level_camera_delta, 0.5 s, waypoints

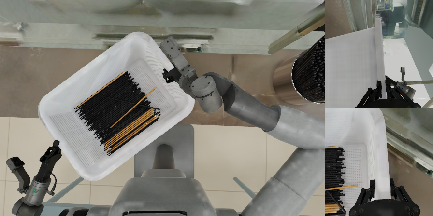R 14 681 168, -35 81 46, 80 1 60, 29. L -387 667 -101, 38 1 93, 0 -100 1, 8. Camera 837, -2 100 3, 100 2 0

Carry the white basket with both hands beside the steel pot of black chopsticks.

R500477502501500500471 L500478500501500500492
